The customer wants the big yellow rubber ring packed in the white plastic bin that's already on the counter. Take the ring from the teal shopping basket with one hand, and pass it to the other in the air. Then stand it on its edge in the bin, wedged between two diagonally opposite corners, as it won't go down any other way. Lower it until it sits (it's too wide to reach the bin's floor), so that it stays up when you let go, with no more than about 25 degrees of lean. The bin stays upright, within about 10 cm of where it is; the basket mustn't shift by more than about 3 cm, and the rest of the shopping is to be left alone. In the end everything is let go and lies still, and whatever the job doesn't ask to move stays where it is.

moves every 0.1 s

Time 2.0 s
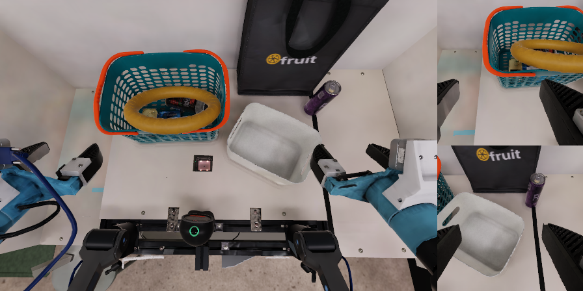C574 R564591277498564577600500503094 L425591278504564576600497497095

L501500501500501501482
L503500502500503501482
L506501505499506503490
L509501507499509505500
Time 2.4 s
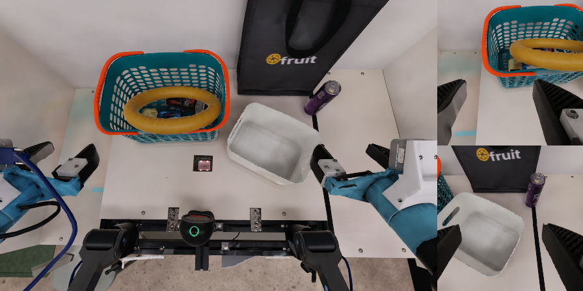C574 R564591277498564577600500503094 L426591278505565576600499494077

L515501511498513507500
L519500513498516509500
L522500515499519510500
L523500516499521512500
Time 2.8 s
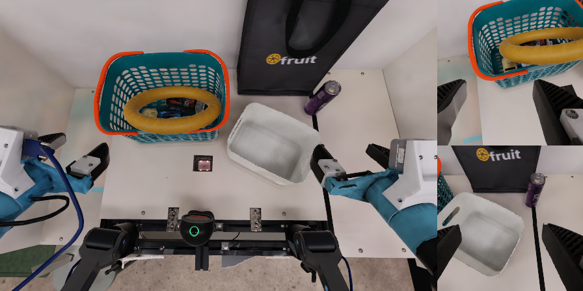C574 R564591277498564577600500503094 L430592281510568573598507480077

L525500516500522512500
L529500516500523511500
L530500515501523510500
L531500515501523510500
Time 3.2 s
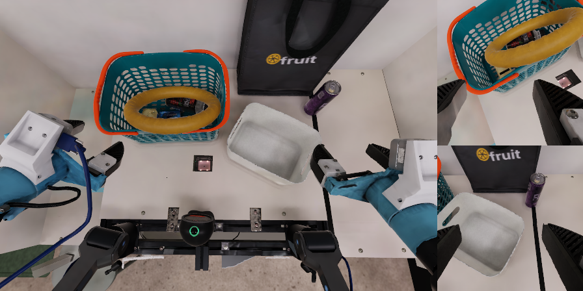C574 R564591277498564577600500503094 L439594285518572567586522453077

L532500514502523510500
L533501513502523510500
L533502511502523509500
L534502510502523509500
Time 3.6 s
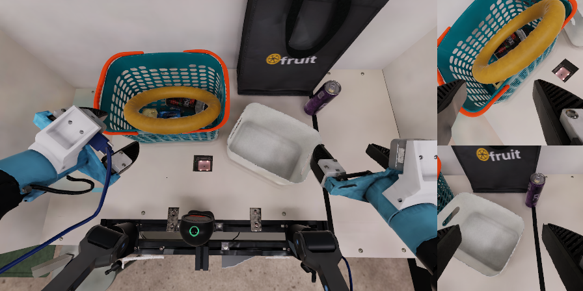C574 R564591277498564577600500503094 L448596289526575561568531434077

L535502509503523509500
L536503508503523509500
L536504507503523508500
L534503506503522507500
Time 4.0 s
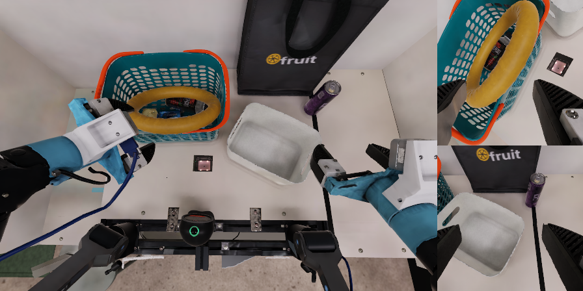C574 R564591277498564577600500503094 L458599291531578555545539419077

L526501504502516505500
L524500503502514504500
L522500502502512503500
L521501502502512503500
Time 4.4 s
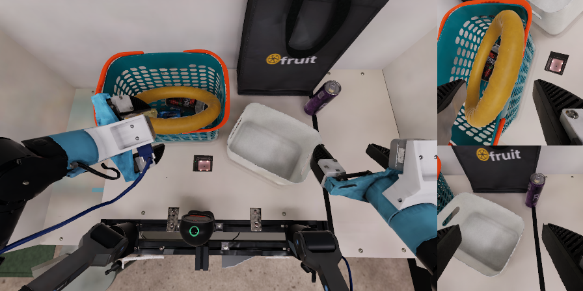C574 R564591277498564577600500503094 L464601291534579550529542414077

L517501501502509501500
L515499502502508501500
L515499501501507500500
L515500501501507501500
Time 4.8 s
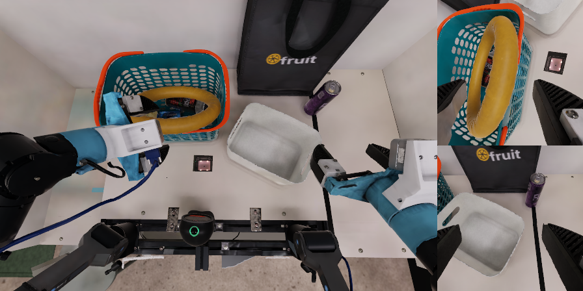C574 R564591277498564577600500503094 L467601291536580548520544412077

L515500501501507500500
L514499501501506500500
L513498501501505500500
L510498501501504499500
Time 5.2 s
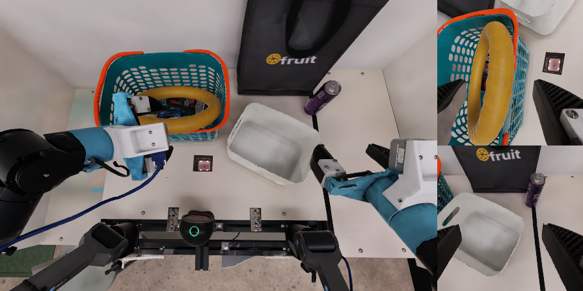C574 R564591277498564577600500503094 L470602291537580547514545412077

L508497501
L506497502
L506497502
L505497502
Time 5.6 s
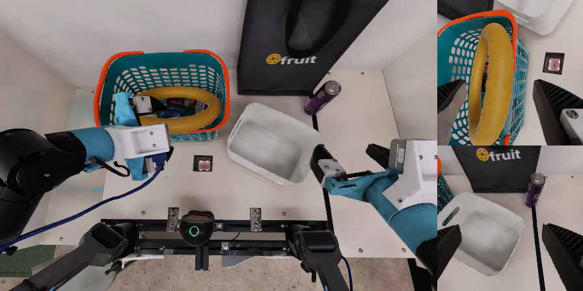C574 R564591277498564577600500503094 L470602291538580546512545412077

L505497502
L505497502
L505498502
L505497502
L504498502
L503498501
L503498501
L503498501
L503498501
L503498501
L503498501
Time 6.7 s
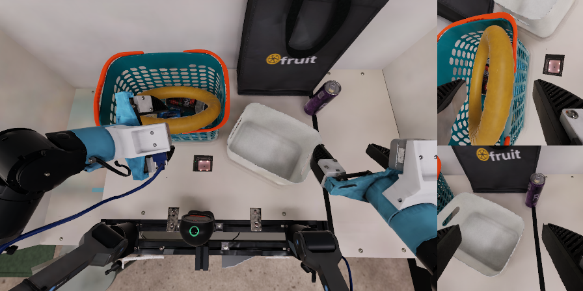C574 R564591277498564577600500503094 L471602291539580546513545412077

L502499501
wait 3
L502502502
L503504503
L506509507
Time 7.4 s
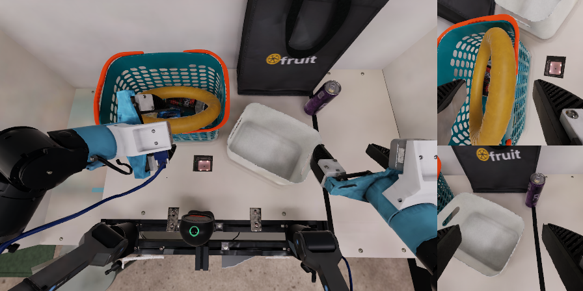C574 R564591277498564577600500503094 L472602292539579547513546412077

L508514509
L511521511
L513526512500501501500
L513526512
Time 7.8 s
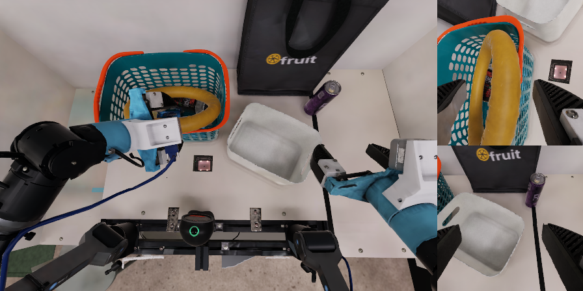C574 R564591277498564577600500503094 L475607297540579547513546412077

L511524511
L507518508
L505514504
L502509501500501501460
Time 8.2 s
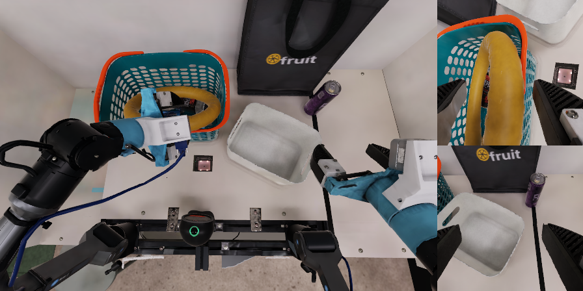C574 R564591277498564577600500503094 L478612300540578548513546412071

L501507499500501501460
L500506498499501501460
L499505498499501501460
L499504499500501501463
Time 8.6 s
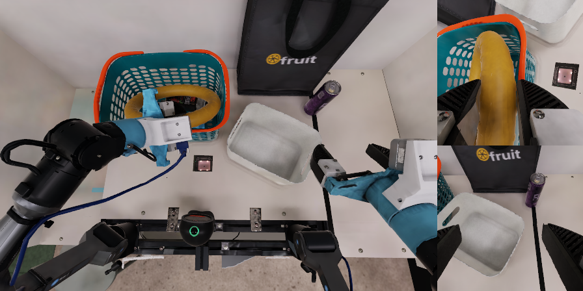C574 R564591277498564577600500503094 L478612300540579547513546412038

L499503498500500501463
L499503498500500500463
L499503498
L499503498
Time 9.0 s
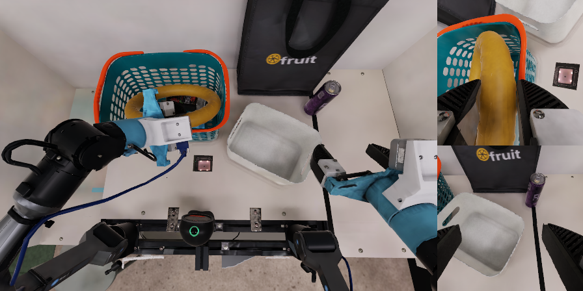C574 R564591277498564577600500503094 L478613300540578548513547412038

R498500501500500501482 L499499498501501501490
R497500503499499502482 L499496498502501501490
R493500506499499504490 L499487498506501502490
R489499509498498505500 L499478498511502503490
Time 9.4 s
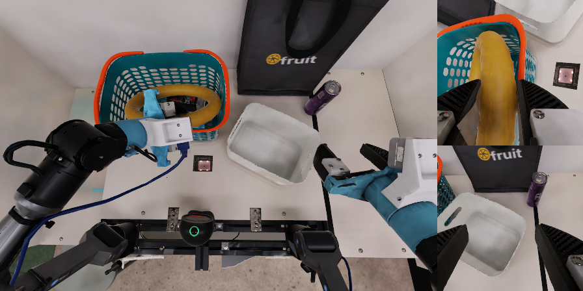C574 R563591278496564577600502503077 L478613300540578548512547413038

R482498514497497508500 L498463500517502504490
R479497517497497510500 L497450502522503504490
R473497520496497513500 L497443504526503504490
R469496523496496515500 L497440504528503504490
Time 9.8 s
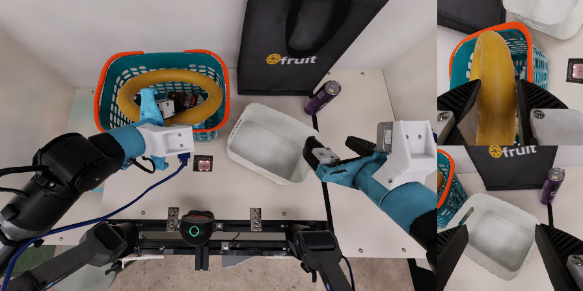C574 R557592282488568573599511506077 L479605299537573558506560420038

R465495525495496517500 L499448503528503503490
R464495526495496517500 L501455502528504503490
R463495526494497518500 L506469497528507502490
R463495526493498518500 L511482493527509503490
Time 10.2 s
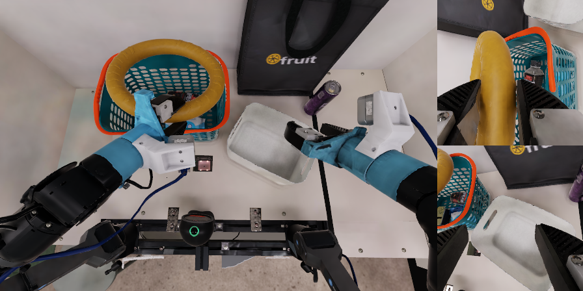C574 R545592290471570566595531509077 L480595298537556574497580440038

R464495524493498517500 L516492486525513503490
R465496523493498517500 L521495481523515502490
R470498520494498514500 L521494478520517501490
R476495515496499512500 L520492478517516500490
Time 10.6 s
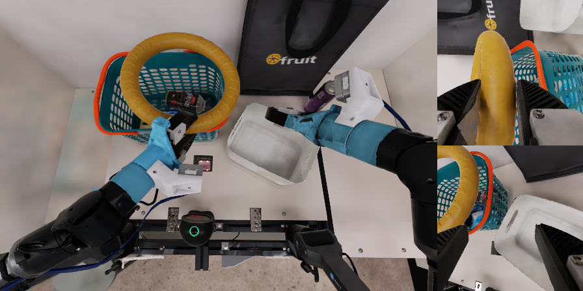C574 R536594297460571558589545506077 L486599293545545577487589456038

R481494512497499509500 L516490481515514500490
R488494508499500506500 L510488487512509499490
R490495507499500505500 L507488489510507499490
R491496506499500504500 L506489490508507499490
